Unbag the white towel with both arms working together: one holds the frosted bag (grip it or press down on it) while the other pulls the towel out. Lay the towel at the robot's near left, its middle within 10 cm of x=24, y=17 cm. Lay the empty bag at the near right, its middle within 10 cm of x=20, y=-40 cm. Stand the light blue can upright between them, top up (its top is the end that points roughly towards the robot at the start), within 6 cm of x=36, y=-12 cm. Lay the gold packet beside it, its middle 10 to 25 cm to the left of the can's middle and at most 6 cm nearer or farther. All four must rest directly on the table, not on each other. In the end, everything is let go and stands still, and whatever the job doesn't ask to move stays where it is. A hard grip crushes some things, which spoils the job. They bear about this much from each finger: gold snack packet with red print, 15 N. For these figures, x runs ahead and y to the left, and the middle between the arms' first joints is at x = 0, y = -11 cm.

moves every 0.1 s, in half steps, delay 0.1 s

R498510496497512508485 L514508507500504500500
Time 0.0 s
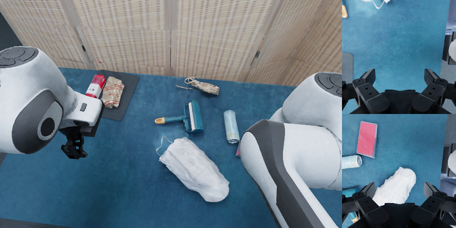C558 R562642298499600497488497401085e551555182 L437641312501600498491499400085e426555195

R495522490493526516485 L531518512500510498500
R493532486488538525488 L545526519500514498500
R495542482484544529500 L556536525498518498500
R497548478482544531500 L560542526498518496500
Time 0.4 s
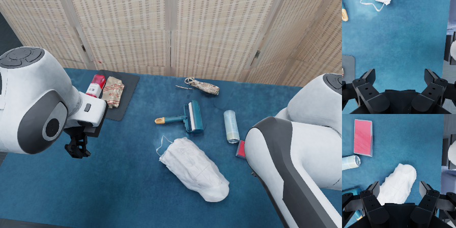C558 R561645297488599496473493404070e552554184 L442643313501600499485499401085e425554198

R496548476482546531500 L560544526498518496500
R495548476482546531500 L558542528496518496500
R493546476482546531500 L558540528496520496500
R491546477482546531500 L558538528498520494500
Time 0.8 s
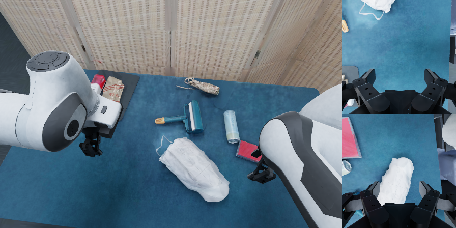C558 R560650295472596493454481413070e552553187 L449648316501600498477499403085e425552204

R491544477482546531500 L558538530498520494500
R491544477482546531500 L558538530498518494500
R493544478482546531500 L560538530496518496500
R493546480482546531500 L560538530496518496500
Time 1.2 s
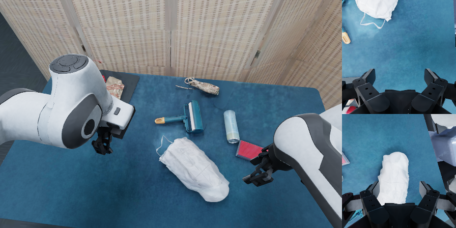C558 R559655292458591494442468425070e553552190 L456652319503600498469499405085e426550210

R493546480484546531500 L562538532496518496500
R493546482484546531500 L562540532498518496500
R493546482484548529500 L560540532498518496500
R495548484484548529500 L560540530498518496500
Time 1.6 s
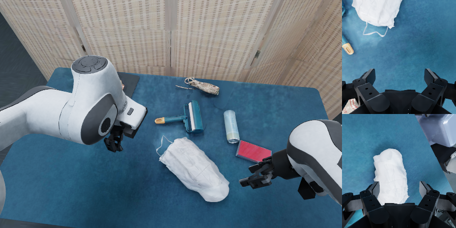C558 R558660290442582499433451444070e554551193 L464656322503600498460499408085e428548219

R495548484486548529500 L560540530496518494500
R495548484486548529500 L562540530496520494500
R495548484484548529500 L562540532496520494500
R495548484484548529500 L562540532498518496500
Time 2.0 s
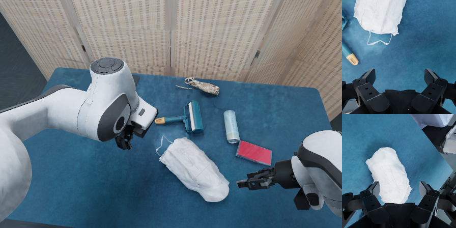C558 R557665288431572508431438463070e556550196 L472661325504600496452499412085e430548226

R495548484484548527500 L562542532498518496500
R495548484484548527500 L562542530498518496500
R495548482484548529500 L562542530496518494500
R497548482484548529500 L562542530496518494500
